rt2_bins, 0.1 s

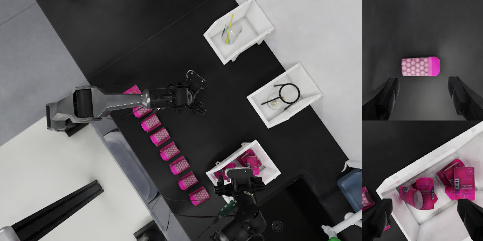R 410 -255 132, 20 24 -95, 88 -47 7, 83. L 445 75 80, 24 1 -97, 26 -96 5, 61. Camera 336 -26 935, 4 6 -100, 82 -57 0

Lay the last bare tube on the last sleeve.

0 128 128 128 128 128 128 40 129 128 123 129 129 127 17
